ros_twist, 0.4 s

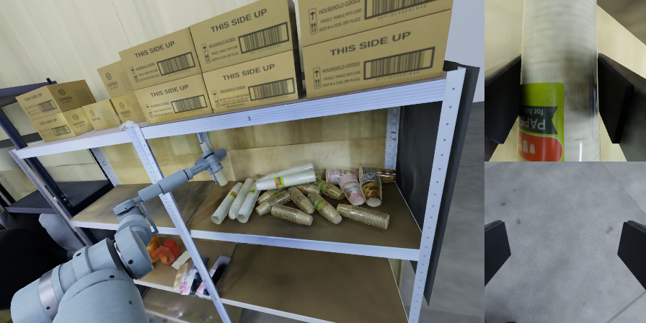R 564 -420 -285, 57 -2 -82, 0 -100 3, 88. L 566 1030 162, 37 78 -51, -93 35 -14, 46. Base. Head 54 32. Camera 145 33 613, 47 78 -41, 77 -59 -24

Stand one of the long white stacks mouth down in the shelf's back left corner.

right_twist: {linear: {x: 0.000, y: 0.000, z: 0.000}, angular: {x: 0.00, y: 0.00, z: 0.00}}
right_gripper: {position: 0.087}
left_twist: {linear: {x: 0.011, y: 0.031, z: -0.017}, angular: {x: 0.15, y: 0.27, z: -0.24}}
left_gripper: {position: 0.043}
cmd_vel: {linear: {x: 0.000, y: 0.000}, angular: {z: 0.000}}
head: {pan: 0.00, tilt: 0.00}
